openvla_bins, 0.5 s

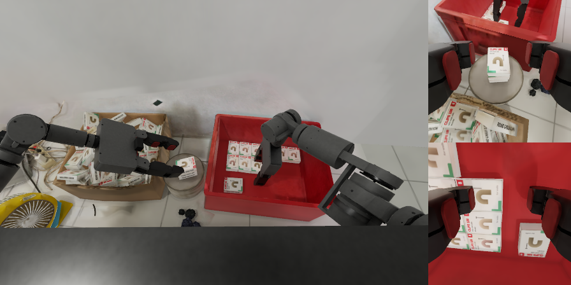R 221 142 1026, -4 48 87, -12 87 -48, 106. L -153 62 816, 72 22 65, 21 83 -52, 106. Base. Camera 968, -1 -57 -82

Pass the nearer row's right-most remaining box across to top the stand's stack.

125 139 117 125 125 126 254 128 128 128 128 128 128 255 128 128 128
